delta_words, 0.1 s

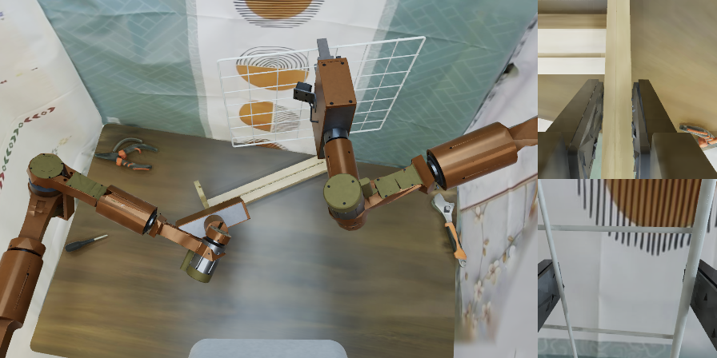R 88 665 462, -10 10 99, -2 -99 10, 52. L -146 1103 320, -18 89 42, -92 -1 -39, 10. Camera 1206, 0 94 35, 100 0 0

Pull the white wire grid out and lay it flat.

R right 0 tipaway 0 close 41 L left 19 up 1 near 35 ccw 7 close 10
